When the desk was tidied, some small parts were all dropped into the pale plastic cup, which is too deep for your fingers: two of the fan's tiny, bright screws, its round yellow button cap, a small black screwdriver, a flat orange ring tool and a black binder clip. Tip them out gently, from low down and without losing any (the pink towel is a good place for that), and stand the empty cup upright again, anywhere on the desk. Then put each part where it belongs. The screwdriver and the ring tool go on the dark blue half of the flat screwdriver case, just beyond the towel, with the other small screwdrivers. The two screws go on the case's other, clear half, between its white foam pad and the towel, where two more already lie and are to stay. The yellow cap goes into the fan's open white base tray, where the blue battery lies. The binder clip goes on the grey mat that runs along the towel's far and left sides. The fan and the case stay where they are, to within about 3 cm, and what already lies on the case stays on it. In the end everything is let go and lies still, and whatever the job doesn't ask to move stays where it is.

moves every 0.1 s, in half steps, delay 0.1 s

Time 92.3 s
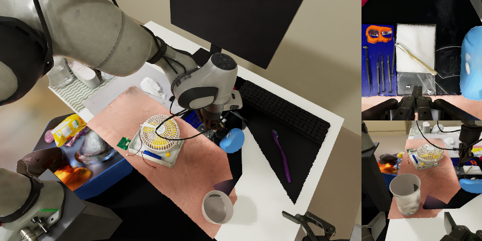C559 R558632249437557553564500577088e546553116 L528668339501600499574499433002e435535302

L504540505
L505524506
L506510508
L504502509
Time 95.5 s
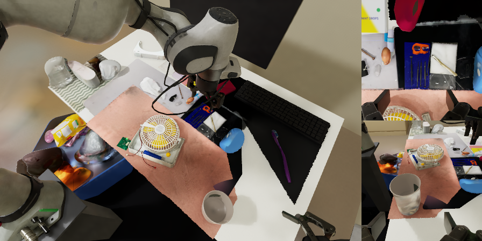C559 R558632249437557553564500577088e546553116 L521644354498600504575504434086e427526300

L488470461489504496500
L492476461489504496500
L494474465489504496500
L495470467489504496500
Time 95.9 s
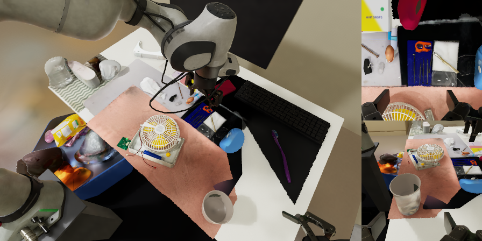C559 R558632249437557553564500577088e546553116 L519641355498600504575504434087e425525299

L493470472491502495500
L493476481495502498500
L493484490
L496496495
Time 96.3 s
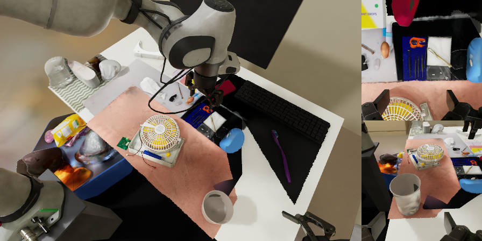C559 R558632249437557553564500577088e546553116 L519638351500600500574500433087e423523298

L499504498
L503508501
L505508502
L506506504
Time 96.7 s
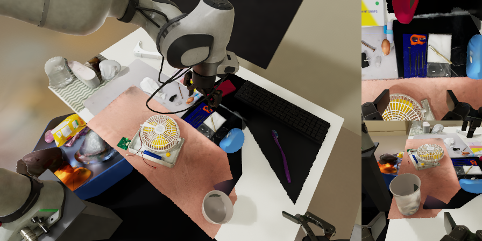C559 R558632249437557553564500577088e546553116 L518637350499600500574500433087e422521298

L507504505
L507504505
L507504505
L509504505
L509504505
L509504505
L509504505
L506502504
L505502502
hold
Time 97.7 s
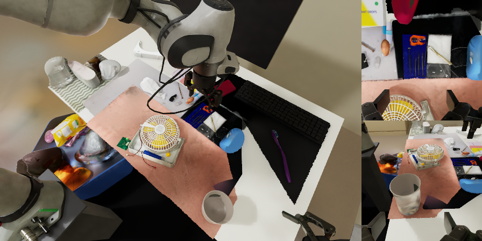C559 R558632249437557553564500577088e546553116 L519638350499600499574500433087e422522298

hold
hold
hold
hold
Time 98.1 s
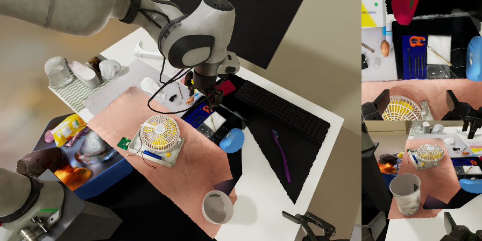C559 R558632249437557553564500577088e546553116 L519638351500600500574500433087e423522298

hold
